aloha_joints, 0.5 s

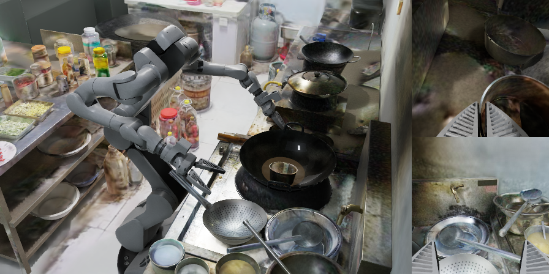R joints -127 3 8 -164 6 -17 5, 356 -258 266, 94 0 -34, -1 -100 -2, 119. L joints 90 39 -39 -105 -47 47 -16, 412 554 53, 68 -2 -73, 12 -98 15, 9. Base. Camera 839 -1377 1310, -35 75 -56, 90 43 0
[1.568, 0.673, -0.686, -1.839, -0.826, 0.814, -0.284, 0.07, -2.213, 0.053, 0.133, -2.860, 0.109, -0.301, 0.082, 0.99, 0.000, 0.000, 0.000]

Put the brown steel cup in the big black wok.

[1.640, 0.697, -0.856, -1.895, -0.877, 0.902, -0.334, 0.00, -2.213, 0.053, 0.133, -2.860, 0.109, -0.301, 0.082, 0.99, 0.000, 0.000, 0.000]
